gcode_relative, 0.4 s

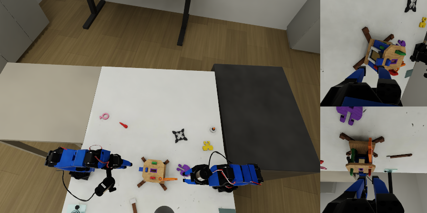R -25 -128 147, -8 75 -66, -99 -11 0, 15. L 9 106 129, 2 -62 -79, 25 -76 60, 23. Camera -90 -19 824, 47 2 -88, 8 -100 2

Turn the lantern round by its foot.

T1 G91 G1 X-0.1 Y-0.1 Z-1.0 A-0.2 B0.0 C0.0 S14.8
T2 G91 G1 X0.7 Y-7.4 Z-11.9 A12.6 B-20.9 C-34.8 S23.6
